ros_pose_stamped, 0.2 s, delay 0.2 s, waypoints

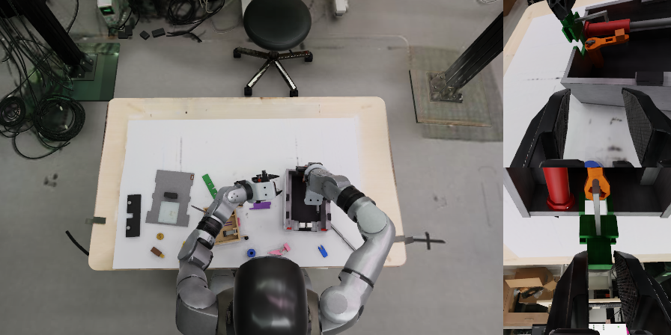R 386 -150 115, 50 0 -86, 3 100 2, 18. L 339 -54 99, 33 -82 -47, -92 -17 -35, 39. Camera 65 38 1115, 31 -1 -95, -1 -100 1
right_pose: {position: {x: 0.3862, y: -0.1500, z: 0.1154}, orientation: {x: 0.016, y: 0.965, z: 0.004, w: 0.261}}
right_gripper: {position: 0.0176}
left_pose: {position: {x: 0.3393, y: -0.0536, z: 0.0991}, orientation: {x: 0.598, y: -0.613, z: 0.477, w: 0.197}}
left_gripper: {position: 0.0386}

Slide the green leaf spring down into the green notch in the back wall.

right_pose: {position: {x: 0.3884, y: -0.1498, z: 0.1129}, orientation: {x: 0.013, y: 0.964, z: 0.001, w: 0.264}}
right_gripper: {position: 0.0000}
left_pose: {position: {x: 0.3410, y: -0.0612, z: 0.1085}, orientation: {x: 0.588, y: -0.618, z: 0.483, w: 0.198}}
left_gripper: {position: 0.0393}
